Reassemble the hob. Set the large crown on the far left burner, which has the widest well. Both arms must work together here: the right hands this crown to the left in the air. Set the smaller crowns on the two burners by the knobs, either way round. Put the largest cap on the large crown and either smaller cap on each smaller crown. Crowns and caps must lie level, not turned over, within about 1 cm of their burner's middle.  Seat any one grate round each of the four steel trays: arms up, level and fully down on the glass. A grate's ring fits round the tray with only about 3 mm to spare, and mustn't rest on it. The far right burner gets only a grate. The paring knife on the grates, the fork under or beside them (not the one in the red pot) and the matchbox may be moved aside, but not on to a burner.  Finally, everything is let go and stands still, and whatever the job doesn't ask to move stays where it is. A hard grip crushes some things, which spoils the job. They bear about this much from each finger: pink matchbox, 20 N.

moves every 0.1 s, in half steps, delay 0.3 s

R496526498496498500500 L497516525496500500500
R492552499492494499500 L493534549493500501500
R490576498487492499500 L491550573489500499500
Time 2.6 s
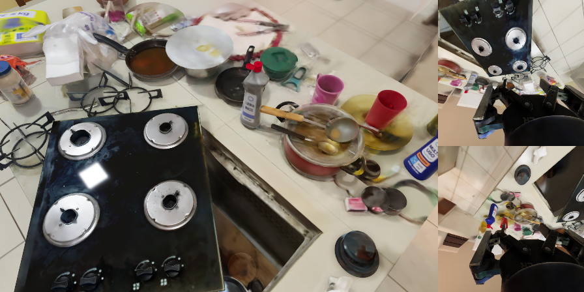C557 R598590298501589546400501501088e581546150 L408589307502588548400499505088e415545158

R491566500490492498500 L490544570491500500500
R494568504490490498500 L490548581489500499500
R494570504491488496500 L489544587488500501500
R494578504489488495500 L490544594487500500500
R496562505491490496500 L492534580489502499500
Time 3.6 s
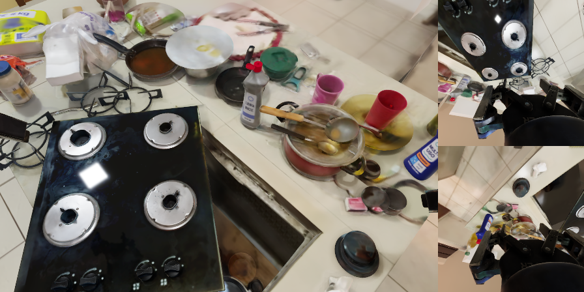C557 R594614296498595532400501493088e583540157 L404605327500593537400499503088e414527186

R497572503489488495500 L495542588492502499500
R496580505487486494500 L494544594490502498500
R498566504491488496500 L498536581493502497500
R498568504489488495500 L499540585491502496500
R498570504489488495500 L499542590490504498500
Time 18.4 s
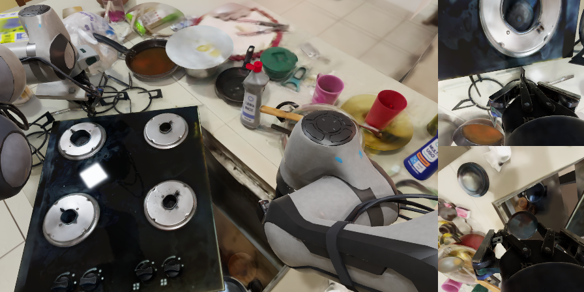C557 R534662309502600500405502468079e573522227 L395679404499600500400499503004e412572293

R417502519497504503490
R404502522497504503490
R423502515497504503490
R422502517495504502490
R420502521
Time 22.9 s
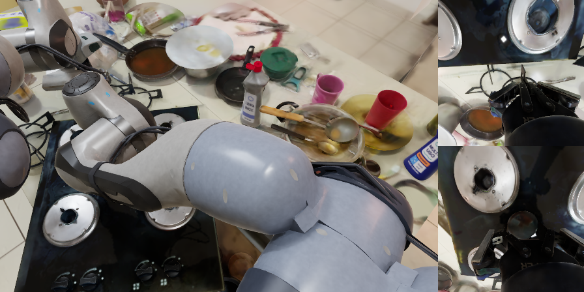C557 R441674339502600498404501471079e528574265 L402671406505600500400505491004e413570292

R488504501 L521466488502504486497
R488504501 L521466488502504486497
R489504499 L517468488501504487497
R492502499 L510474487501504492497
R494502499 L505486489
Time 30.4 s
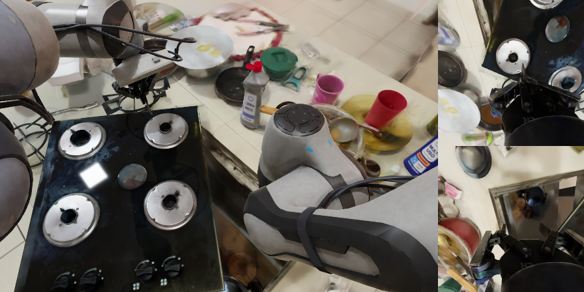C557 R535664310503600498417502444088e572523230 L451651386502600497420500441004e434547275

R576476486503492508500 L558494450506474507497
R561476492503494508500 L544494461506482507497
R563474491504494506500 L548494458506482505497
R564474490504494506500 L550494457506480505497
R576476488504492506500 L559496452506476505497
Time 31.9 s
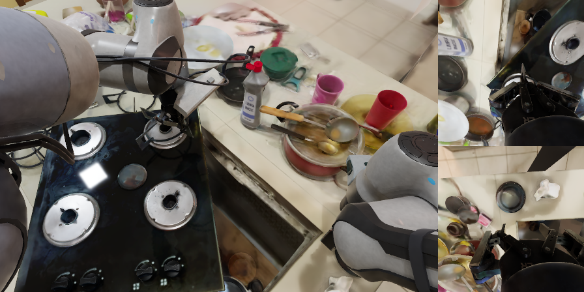C557 R571667299501600498424500434088e581520217 L474655369502600498441499419004e441541265

R522516528 L497510507505502504497
R520516529 L499510506505502504497
R520516529502496501500 L502508505
R520514529 L505504504
R520512529 L503502503
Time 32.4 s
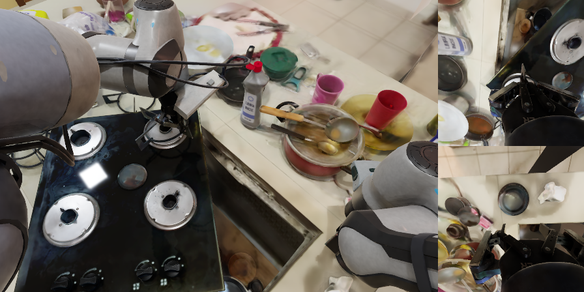C557 R573670299501600500425500433088e582521220 L473657369500600499441500420004e441541265

R515506529
R514502528
R511498529
R511496529
R511494529
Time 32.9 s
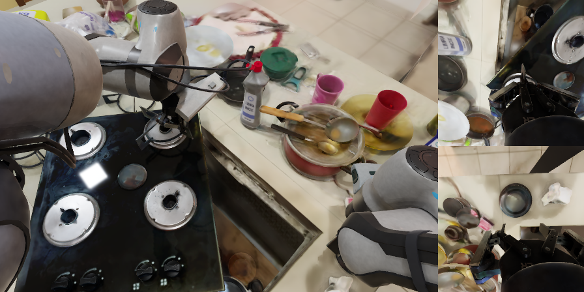C557 R575673299501600499426500433088e581521223 L473657369500600500440500420004e441541266

R511494529
R507496527
R505498522
R500500513
R498502504
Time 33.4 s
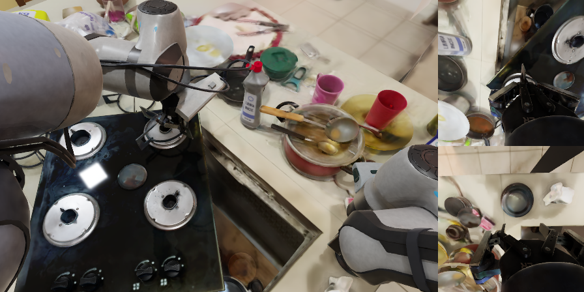C557 R576672301501600501427501432088e581521224 L473657369500600500440500420004e441541266

R496502498
R495500496
R495498496
R495496496
R495496496
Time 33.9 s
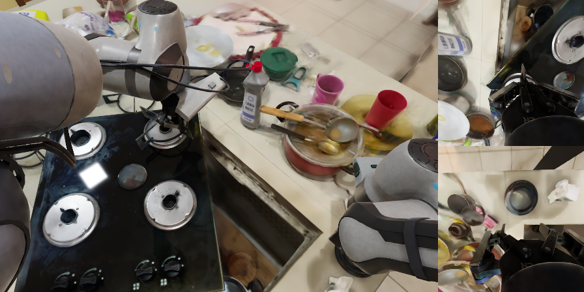C557 R576673303501600501426501432088e581521225 L473657370500600500440500420004e441541266

R495496496
R495496496
R497496497
R497496497
R496508498500498500462 L501512498
R496520498500498500462 L501522498
R498532499500500500464 L501532498
R498544499500500500480 L501540498
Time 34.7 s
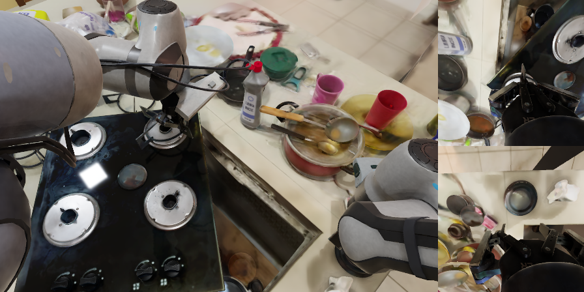C557 R576673303500600500427500432078e581522226 L473657370500600500440500420004e442542266

R500552500500500500495 L498540499
R501556503 L498538499
R503558503 L500532496
R501556507 L502528496
R507548503 L500526496
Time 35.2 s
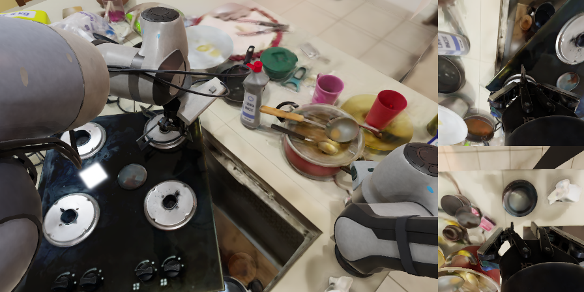C557 R576677302500600499427499432050e580523230 L473662370499600500440499420004e442543268

R514540498 L499526497
R526528492 L499520497
R535520485 L499514497
R542512480 L500508496
R548510471 L499506497
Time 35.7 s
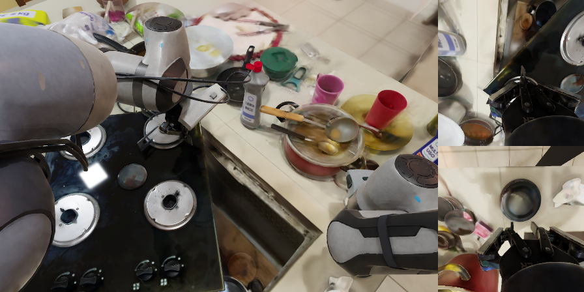C557 R576684300500600498427499432050e579525237 L473666370499600500440499420004e443545269

R550508468 L499506497
R550506463 L499506497
R547502464 L499506497
R544498465 L499504497
R531490475 L499504497
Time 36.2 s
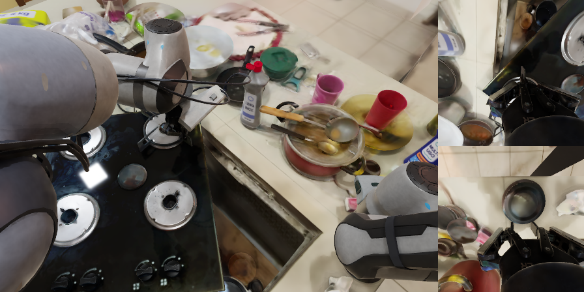C557 R583686297500600498427498432050e580525238 L473667370499600500440499420004e443545269

R521484483506500501500
R510458492506500501500
R507436494506500501500 L497502497
R509418489506506507500 L497502497
R512410483505510513500 L497502497
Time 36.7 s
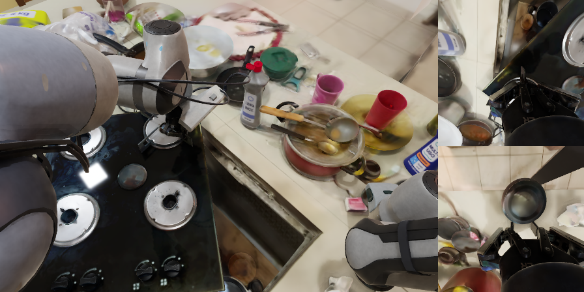C557 R587685294500600498427498432050e582524233 L474667370500600500441500419004e443545269

R521428472504518524500 L497502497
R526452463504524535500 L497502497
R527476460503528541500 L497502497
R525490461502530543500 L497502497
R522496466502532545500 L497502497
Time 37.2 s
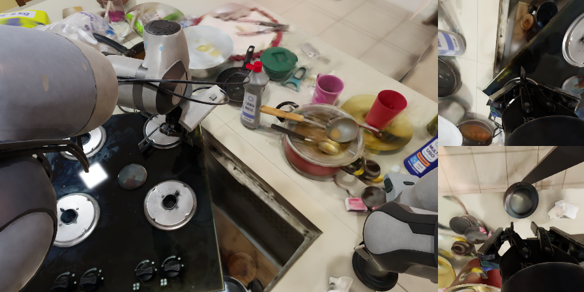C557 R589674293489599499423491437050e585521222 L474667370500600500441500419004e443545269

R522496471500532544500 L497502497
R524494476500532544500 L497502497
R528492482501532542500 L497502497
R532496484501532542500 L497502497
R538502480497532540500 L497502497
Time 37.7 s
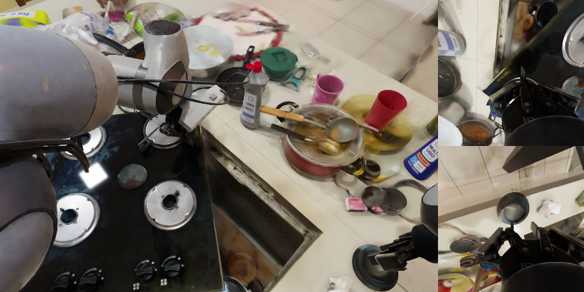C557 R592672286457590505419464455050e591521217 L474667370500600500441500419004e443545269

R546510477495532540500 L497502497
R550516472493532539500 L497502497
R553520471491530540500 L497502497
R552522467489530539500 L497502497
R553524465489530539500 L497502497
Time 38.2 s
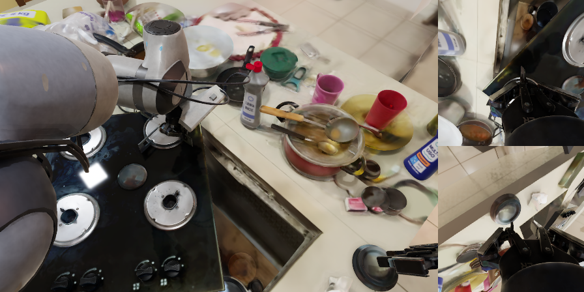C557 R594668284433572519426440469050e595522222 L474667370500600500441500419004e443545269

R552526462488530541500 L497502497
R551528461488530541500 L497502497
R550530459488530541500 L497502497
R549530456487530543500 L497502497
R545530455487528543500 L497502497
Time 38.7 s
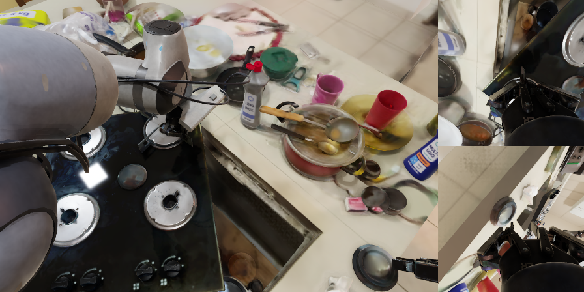C557 R599667282420550533442420481050e600528239 L474667370500600500441500419004e443545269

R542530456486528544500 L497502497
R538530456486528544500 L497502497
R536528455487528547500 L497502497
R534526454487528547500 L497502497
R535526452489528548500 L497502497
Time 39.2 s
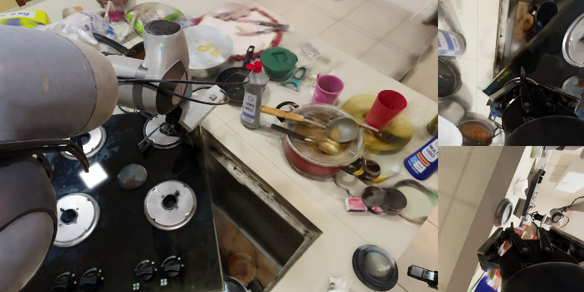C557 R605667278417529547462408490050e611539253 L474667370500600500441500419004e443545269

R533524451488528550500 L497502497
R526546457489522543500 L497502497
R517564464488518536500 L497502497
R509572471487510529500 L497502497
R498570475488504521500 L497502497
